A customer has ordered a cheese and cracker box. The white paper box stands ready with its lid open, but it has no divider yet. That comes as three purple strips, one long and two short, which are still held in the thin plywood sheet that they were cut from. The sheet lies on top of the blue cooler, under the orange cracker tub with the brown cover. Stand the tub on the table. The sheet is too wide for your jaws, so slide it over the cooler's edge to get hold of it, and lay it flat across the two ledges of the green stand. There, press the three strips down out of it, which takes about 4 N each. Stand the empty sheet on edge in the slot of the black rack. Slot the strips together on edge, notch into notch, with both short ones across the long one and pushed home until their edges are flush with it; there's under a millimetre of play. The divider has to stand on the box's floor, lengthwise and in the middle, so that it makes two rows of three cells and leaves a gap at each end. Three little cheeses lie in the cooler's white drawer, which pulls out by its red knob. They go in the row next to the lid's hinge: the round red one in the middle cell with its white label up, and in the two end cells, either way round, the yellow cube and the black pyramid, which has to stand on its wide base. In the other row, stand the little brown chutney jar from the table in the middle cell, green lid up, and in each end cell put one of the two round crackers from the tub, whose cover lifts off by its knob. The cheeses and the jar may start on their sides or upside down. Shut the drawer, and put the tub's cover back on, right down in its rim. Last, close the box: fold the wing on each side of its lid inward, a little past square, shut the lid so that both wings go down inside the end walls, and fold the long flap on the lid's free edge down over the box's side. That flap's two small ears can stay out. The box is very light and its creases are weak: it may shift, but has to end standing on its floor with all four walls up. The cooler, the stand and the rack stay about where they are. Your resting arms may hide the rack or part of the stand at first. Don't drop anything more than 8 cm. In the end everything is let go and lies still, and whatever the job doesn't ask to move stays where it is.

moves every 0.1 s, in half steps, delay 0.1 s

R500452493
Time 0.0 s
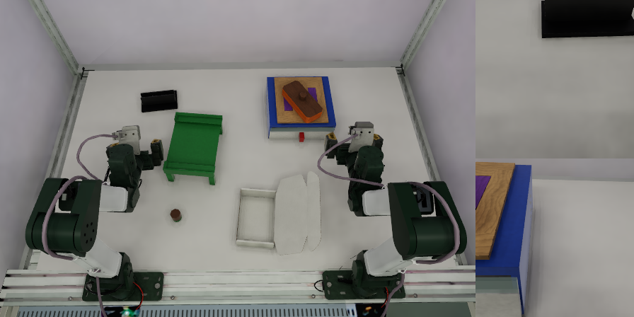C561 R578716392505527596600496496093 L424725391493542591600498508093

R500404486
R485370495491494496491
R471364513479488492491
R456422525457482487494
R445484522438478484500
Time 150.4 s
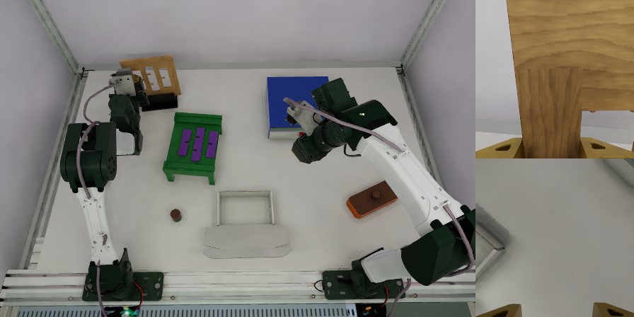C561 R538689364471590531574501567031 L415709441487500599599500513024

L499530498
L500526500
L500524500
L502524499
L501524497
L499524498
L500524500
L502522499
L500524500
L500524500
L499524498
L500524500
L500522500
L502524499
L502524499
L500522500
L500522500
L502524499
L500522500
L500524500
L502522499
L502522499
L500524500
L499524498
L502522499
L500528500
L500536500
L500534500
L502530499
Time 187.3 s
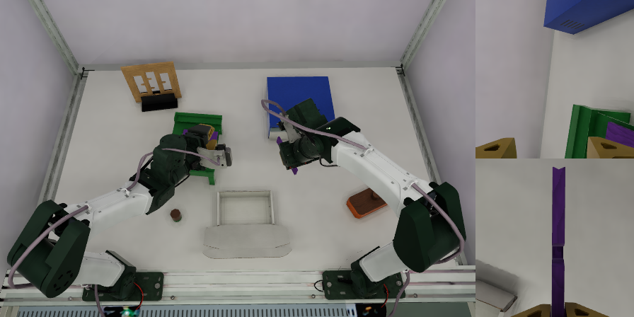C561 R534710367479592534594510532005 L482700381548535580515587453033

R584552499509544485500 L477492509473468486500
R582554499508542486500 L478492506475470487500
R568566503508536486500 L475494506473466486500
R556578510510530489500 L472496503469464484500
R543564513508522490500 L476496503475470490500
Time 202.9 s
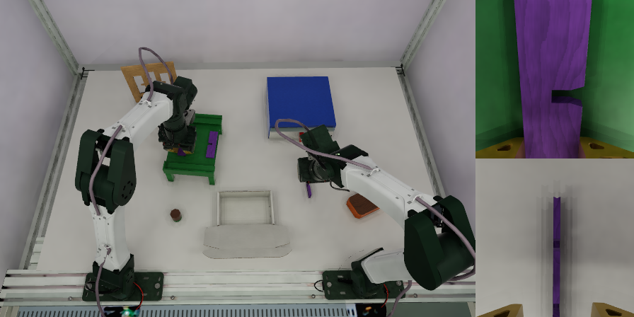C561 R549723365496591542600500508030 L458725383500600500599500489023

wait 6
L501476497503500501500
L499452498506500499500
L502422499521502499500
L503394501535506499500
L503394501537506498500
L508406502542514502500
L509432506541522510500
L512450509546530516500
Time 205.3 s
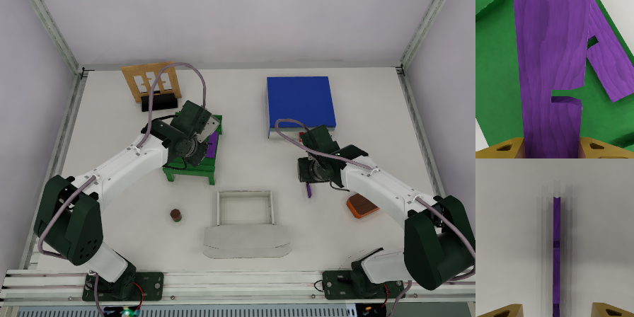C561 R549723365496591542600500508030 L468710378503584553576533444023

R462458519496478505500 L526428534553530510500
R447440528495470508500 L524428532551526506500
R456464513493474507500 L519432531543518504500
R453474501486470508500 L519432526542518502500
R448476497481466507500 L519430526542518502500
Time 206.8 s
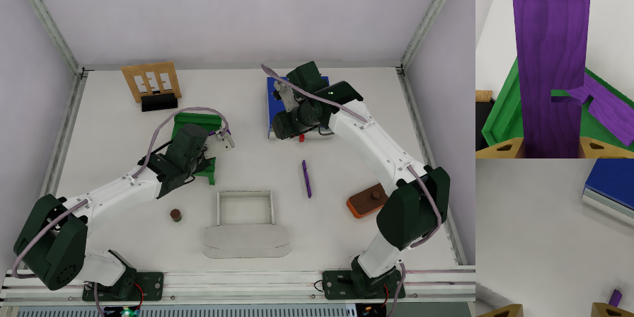C561 R526690384470589534587511548030 L476706381521560577539567437023

R437480482483464511500 L528422515540522496500
R430484475480462510500 L532420513543526497500
R426484480480464510500 L533422512542526495500
R427504465482472509500 L537420510546532498500
R433528445483478506500 L540414511551536499500
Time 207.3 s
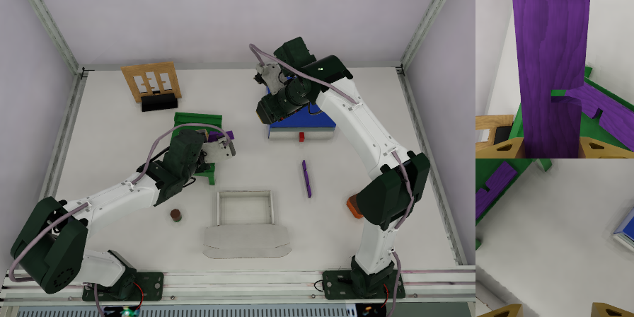C561 R515682386461588528577515562030 L479705381529552580526577441023

R437544436482484504500 L541410510557540500500
R437548436484490505500 L543406509559542501500
R455530457490496506500 L544402510559544501500
R470508478495500510500 L541402512559544501500
R484490493500502512500 L540406511559544501500
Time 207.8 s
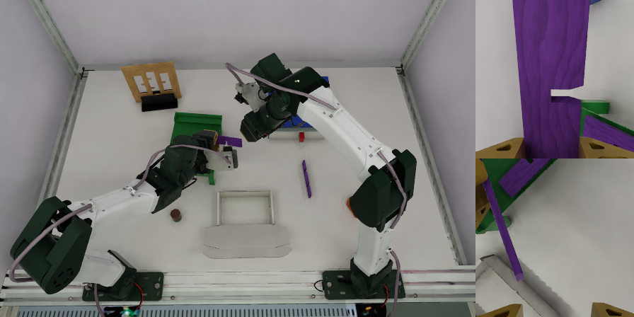C561 R507690376462591518573518566030 L485702380547538579506589454023

R490490495500502512500 L539414506559544504500
R490492492499500510500 L540424504557544505500
R492494491499500510500 L540430504556544507500
R492494491498500508500 L541444505549540507500
R492494491498500508500 L539458506542536507500
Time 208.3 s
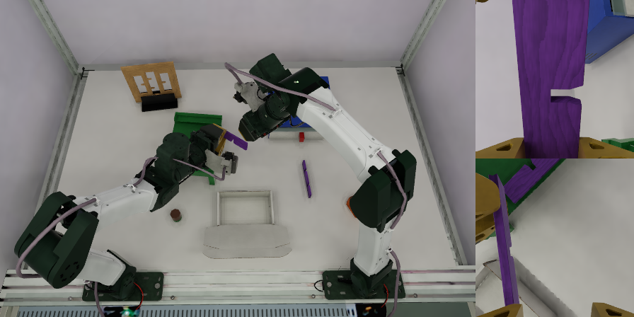C561 R506690377461590519573518565030 L491697381565525572489596476023

R492492491498500508500 L534468509530526503500
R492494491498500508500 L527466514524516497500
R492492491498498508500 L522460517519508493500
R492492491498498508500 L516448518520504490500
R492492491498498508500 L514446519518502491500
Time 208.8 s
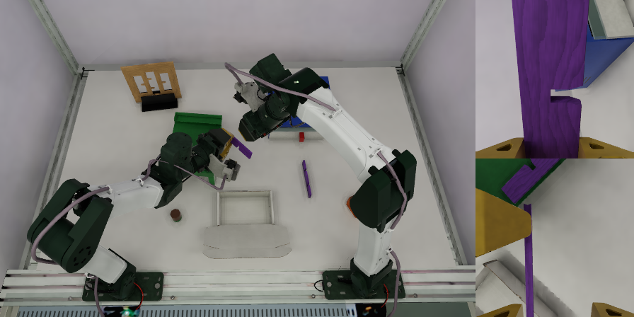C561 R506690377461590519574518565030 L494703380571528565481596480023

R492494491498498508500 L517446520518502491500
R492492491498498508500 L518452522515502491500
R492494491498498508500 L519454523515502491500
R492494491498498508500 L519450523515502491500
R492494491498498508500 L520440521517502489500
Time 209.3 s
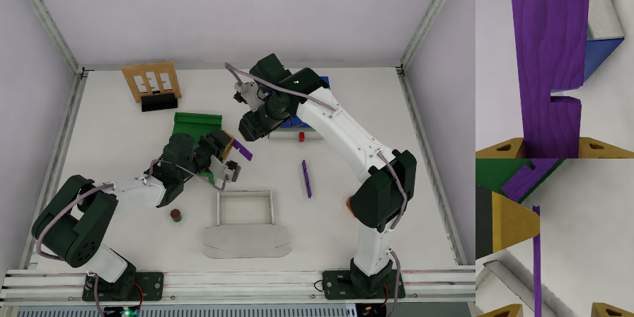C561 R506690377461590519574518565030 L495707381570531564479595477023

R491494489498498508500 L517434520519502488500
R493494488498498508500 L517434520519500488500
R492494491497500507500 L514436519519500488500
R493496493497500507500 L514436519519500488500
R494498494499500506500 L513436520519500488500
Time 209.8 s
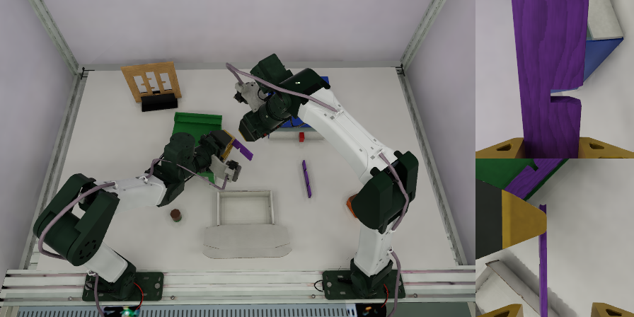C561 R506689377460590519573519565030 L495706381570530564479595478023

R494498494499498506500 L513436520519500488500
R493498493499498506500 L514436519519500488500
R494498494 L514436519519500488500
R494498494 L514436519519500488500
R493498493 L513436520519500488500
R493498493 L513436520519500488500
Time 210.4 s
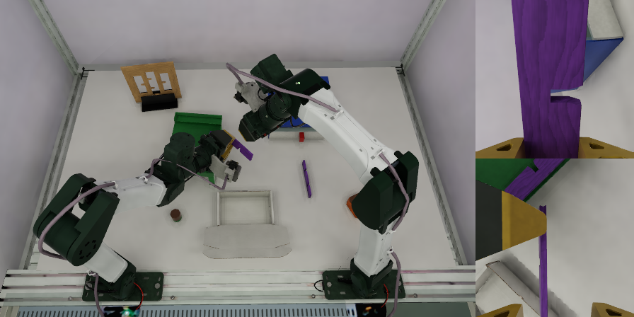C561 R506689377460590520573519565030 L495706381571530564480595478023

R493498493 L512444519517500489500
R493498493 L508454514514500492500
R493498493 L508458514512500493500
R493498493 L510458513512500493500
R493498493 L509458511512500493500
R494498494 L507460512512500493500
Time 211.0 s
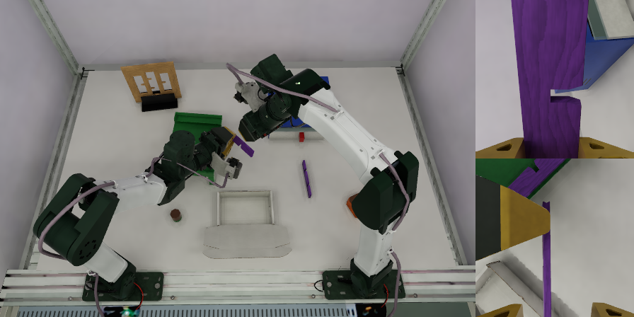C561 R506689376459589519573519566030 L496704382571527565481596480023

R495498496 L507460512512500493500
R496498498 L507460512512500493500
L507460512512500493500
L507460512512500493500
L507464512512500493500
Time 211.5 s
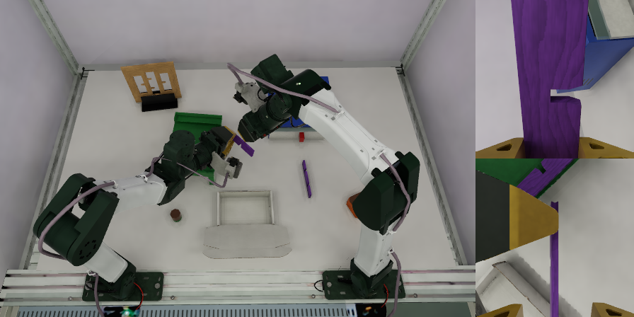C561 R505689376458589518572521566030 L496702383571525565482597482023

L505474508508500495500
L502486503
L503496501
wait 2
R499512498
R498524497
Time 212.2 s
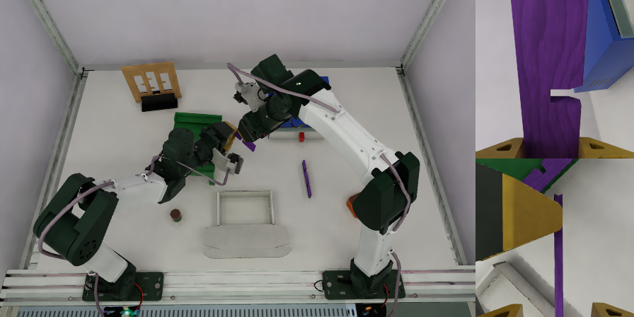C561 R505689376458589518572521566030 L497699383572522566484598485023

R498534497498498501500
R494532499
R492522503
R492514503
R491510501
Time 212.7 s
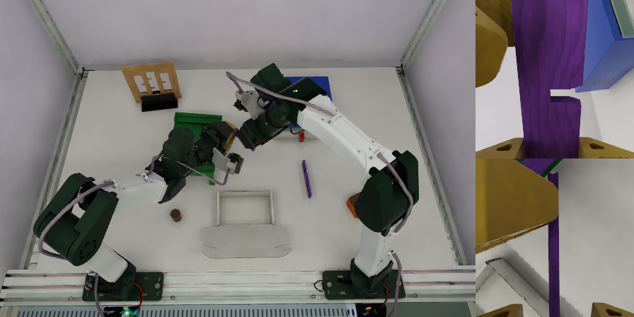C561 R506696375458589517572522565030 L497699384572521566484598486023

R493508500
R493510500
R493512500
R494510499
R494506499
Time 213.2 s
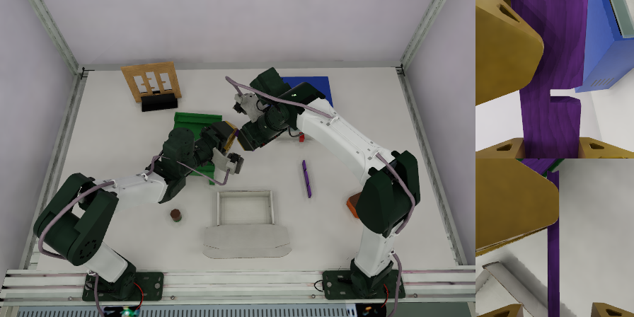C561 R505698375458589517572522566030 L497699384572521566484598486023

R494500499
R496498500
hold
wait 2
R499500498500500500494
R499500498500500500494
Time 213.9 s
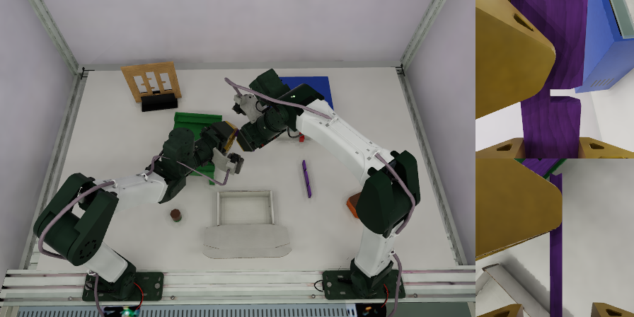C561 R504698375457589517572522566028 L497699384572521566484598486023

R499500498500500500488
R499500498500500500488
R499500498500500500489
R500500500500500500492
R500500500500500500493
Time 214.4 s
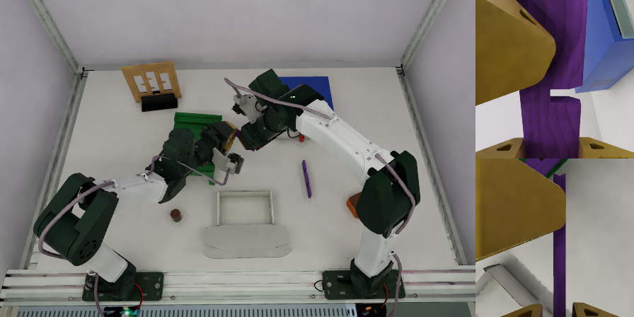C561 R504698375457589517572522566008 L497699384572521566484598486023

R500502500500500500495
R499500498
hold
hold
R500500500500498500504
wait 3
L500500500500500500515
L500500500500500500515
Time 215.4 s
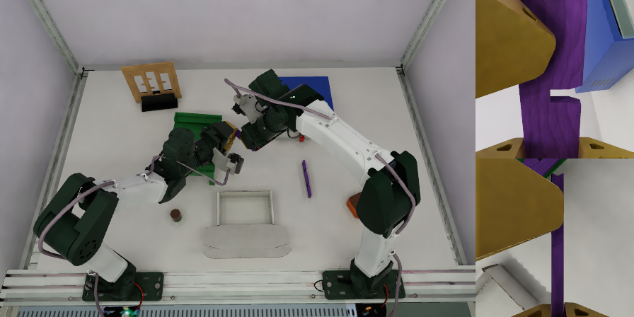C561 R504698375457589518572521566004 L497699384572521566484598486027

L500500500500500500510
hold
hold
hold
hold
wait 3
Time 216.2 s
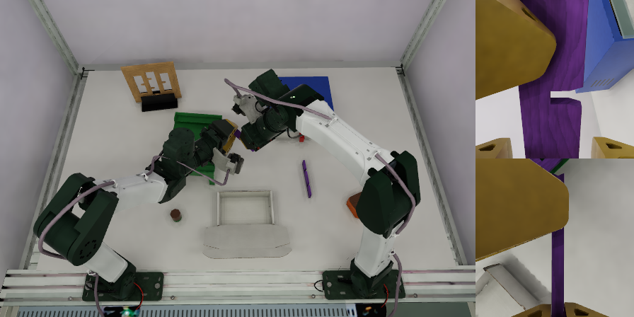C561 R504698375457589518572522566004 L497699384572521566484598486037

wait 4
R523502519 L478494483496496498495
R547502537500498500500 L457490468492492495495
R569510532503484498500 L453490473482480490500
R589520525507470496500 L457500480471470483500
R585530501507456493500 L466518498462462481500
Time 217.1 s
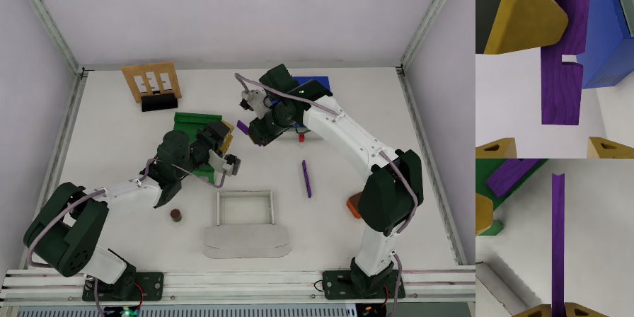C561 R512699381456588519569519570004 L493693381569517570491598485033

R581536478507446493500 L470538505453460482500
R576532471508442495500 L469536507452458480500
R575528470510442496500 L468526513453454477500
R576528471510442496500 L472512515456454475500
R577530469508440495500 L473504517458452474500
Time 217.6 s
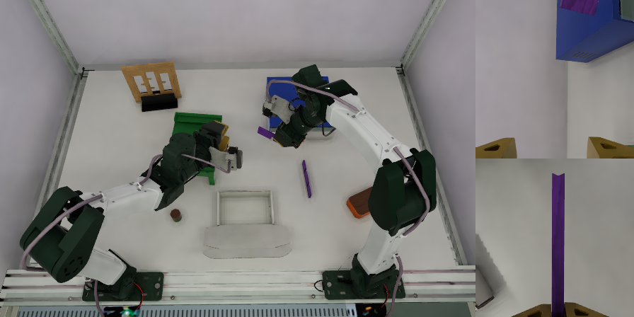C561 R528705380456589512545511588004 L491697383555528578508592462033

R576532467508440495500 L472510515459452476500
R577532464507440496500 L471516513457452477500
R577534461507440496500 L468524513456452478500
R576536460505440497500 L468528513456452478500
R567552461502446496500 L469536510454454479500
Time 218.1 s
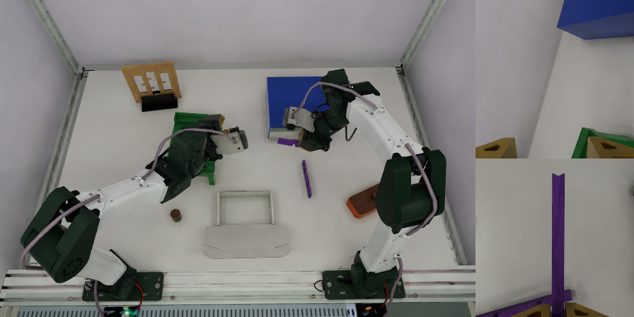C561 R544710379457590506514500599005 L489694387540536584533580450033

R559568459501452497500 L469540507453454482500
R536560463494466499500 L472538501464464487500
R519566474494478501500 L474536500464464487500
R505572490497488502500 L472536501461462486500
R504582488492494503500 L474532504459458483500
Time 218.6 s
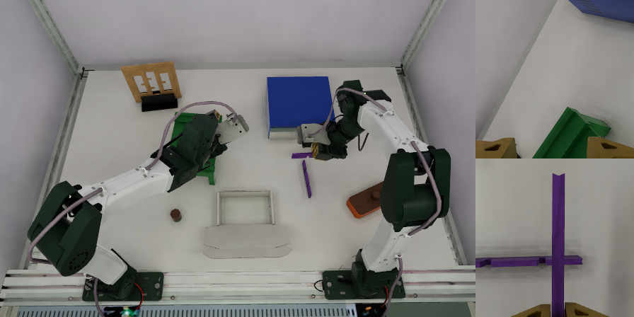C561 R551719375459591501493495600005 L487697390527548583553565445033

R504580491489498502500 L472530503458456481500
R502558496492500503500 L467536499456454482500
R503538493492502503500 L464538499454454484500
R504528491489502502500 L463540497453454485500
R503526486488502503500 L460540496453452485500
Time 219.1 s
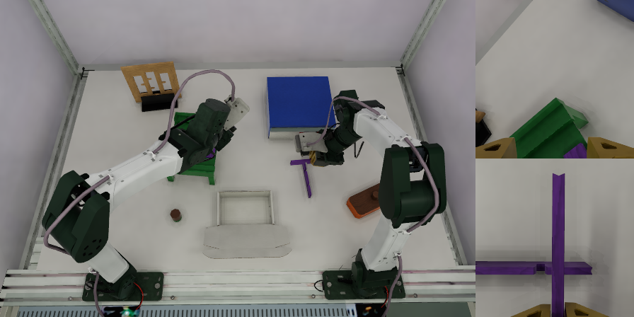C561 R551726375459591502491494599005 L488696393518561577573544448033

R504524483487504501500 L457538499453452485500
R504524483487504501500 L453540496450452484500
R504526483487504501500 L455540492450452484500
R504526483487504501500 L459542488449454482500
R503526482485504502500 L463544485447456483500
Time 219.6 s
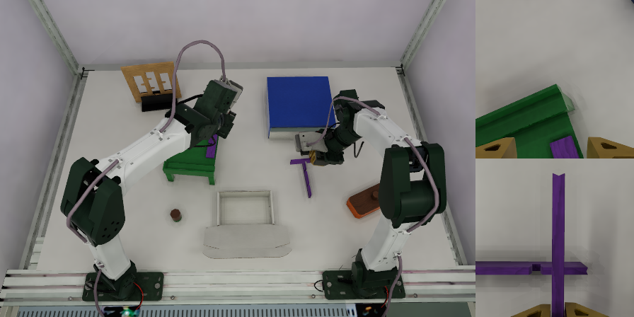C561 R551726376459591503491493599005 L486697397509574567590523463033

R505526481485504502500 L463548483446456484500
R505526481485504502500 L462552481444458485500
R505526481485504502500 L464556475442460486500
R505526481485504502500 L463566471437464490500
R505526481485504502500 L466572467435468493500
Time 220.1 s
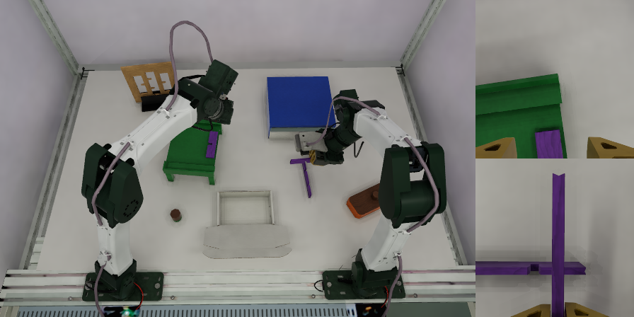C561 R551726376459591502491494599005 L484701401506586550598504481033

R503522482487502501500 L470564462444476497500
R500514486489502502500 L470564455450484503500
R499504491494502501500 L472554451457490506500
R499502491 L476548458463494504500
R499502491 L475546464465494505500
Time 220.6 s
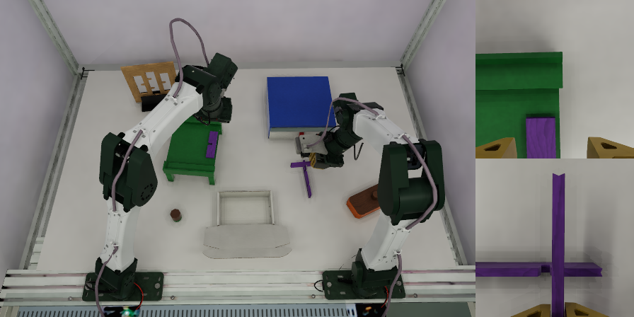C561 R551729374458591499492497600005 L483708401504594534599499489033

R500502493 L472544466466494507500
R500500493 L473540467468494506500
R500500493 L473538467468494506500
R500500493 L472538466469494507500
R500500493 L473532467472496508500
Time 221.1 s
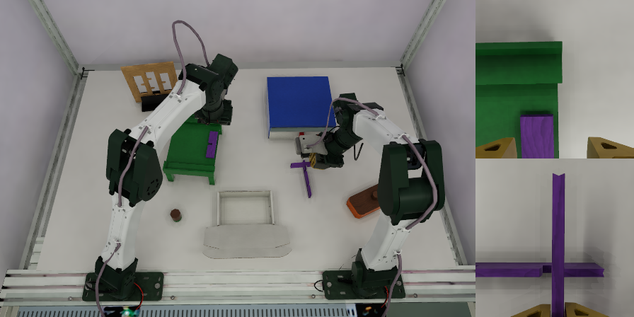C561 R551729374458591499492498600005 L483713400504596526599498489033

R500500493 L472526466475496506500
R500500493 L473520467478496506500
R500500493 L473518467480496505500
R501500494 L473518467480496505500
R501500494 L474518469480496505500
R500500496 L474518469480496505500
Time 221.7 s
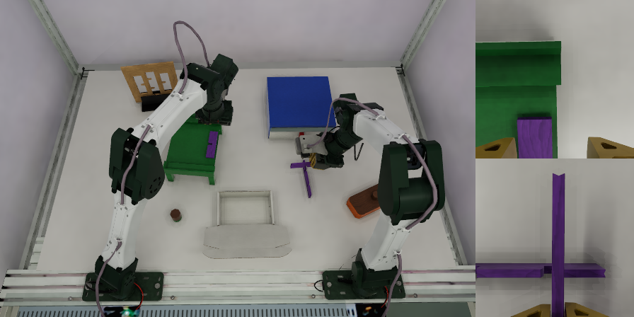C561 R551729374458591499492498600005 L483714400504597524599498489033

R500500496 L471518469481496507500
R500500496 L472518470481496507500
L472518470481496507500
R500500496 L472518470481494507500
L472518470481496507500
L472518470481496507500
L472518470481496507500
L472518470481496507500
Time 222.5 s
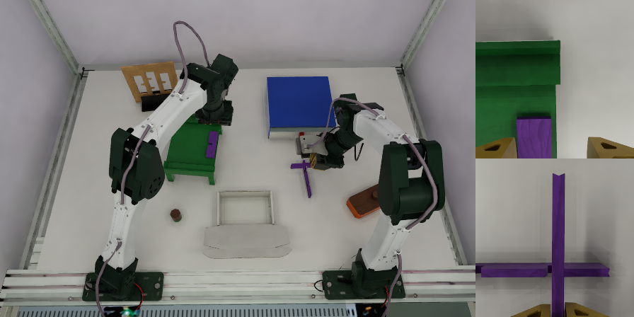C561 R552729373458591498493499600005 L483714400505597524599498489033

L472518470481496507500
L476516473483496506500
L481514477484496505500
L488512481489498505500
L495508484492498503500
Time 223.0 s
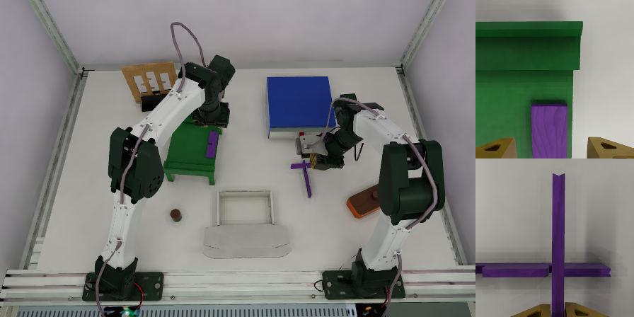C561 R552729373458591498493499600005 L480715398502598518600500491033

L497504488
L496502490
L496502490
L496504490
L496504490
R502506499 L496502490
R503512498502498499500 L496502490
R503512498 L496502490
R504508502 L496502490
R504502510506498501500 L496504490
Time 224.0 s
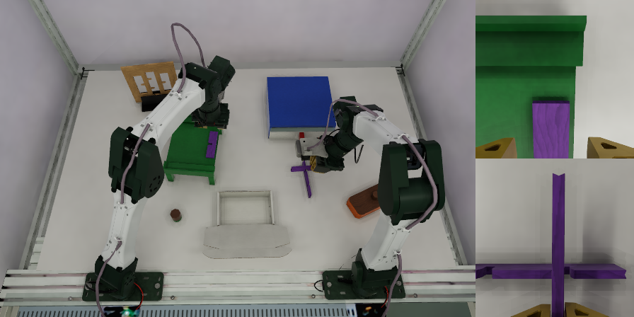C561 R552730371458591495493502600005 L480715398502598518600500491033

R503502512507498500500 L497502492
R503500512507498500500 L499502494
R503502512507498500500 L499502494
R503502512507498500500 L500502496
R503502512507498500500 L500502496
R503500512507498500500 L500502496
R503500512507498500500 L500502496
R502500511506498501500 L500502496
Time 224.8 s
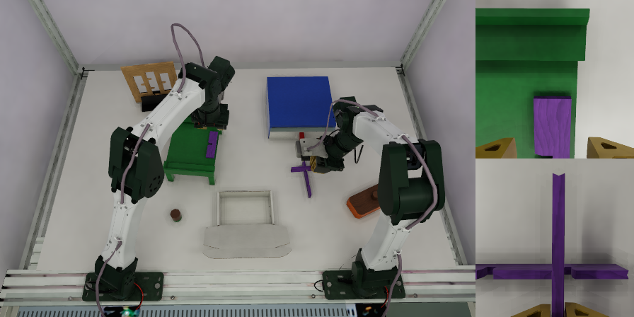C561 R552730372458591496493502600005 L480716397501599517600500492033

R502500511 L500502496
R502500511506498501500
R502500511
R502500511504498500500
R502500511
R501500509
R501500509
R501500509
R501500509
R501498509
R501498506
R500498507
R500498507
R501498506
R501498506
R501498506
R501498506
R501498506
R501498506
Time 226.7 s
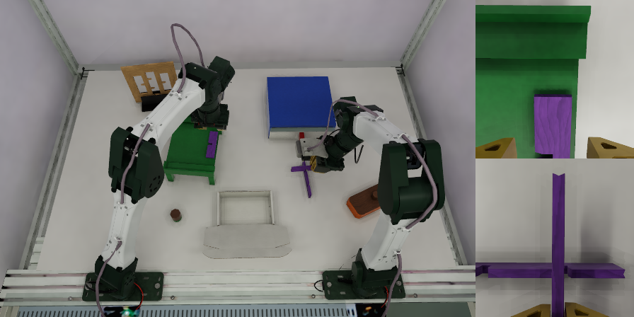C561 R552731372458591496492500600005 L480716396501599516600500492033

R501498506
R500498504
R500498504
R500498504
R500498504
R500498504
R500498504
R500498504
R500498504
R500496504
R499498503
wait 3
R499500503503500501500
R500502504
R501502506504500500500
R501504506
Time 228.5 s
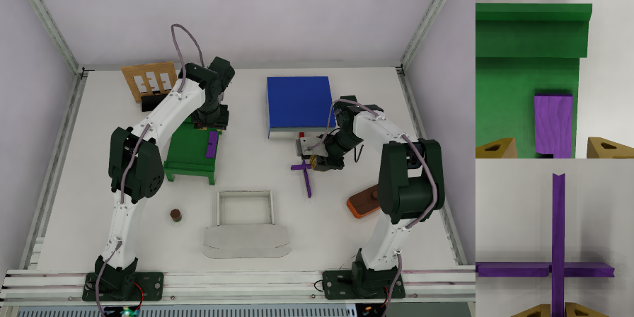C561 R552730374458591498492498600005 L480716396501599516600500492033

R500508504
R501514502
R502518499
R502520496
R502520492
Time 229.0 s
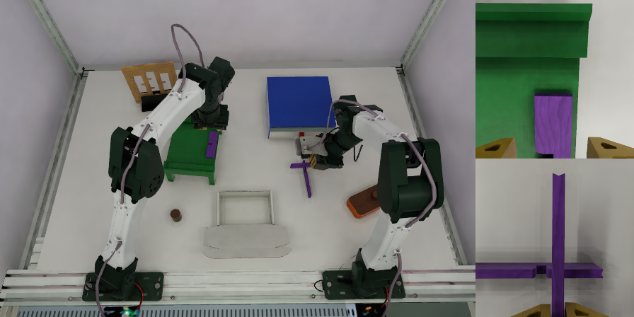C561 R552731375457591500492496600005 L480716396501599516600500492033

R502520485
R502522480494500499500
R502522477492500498500
R502518480493500500500
R503516482493500500500
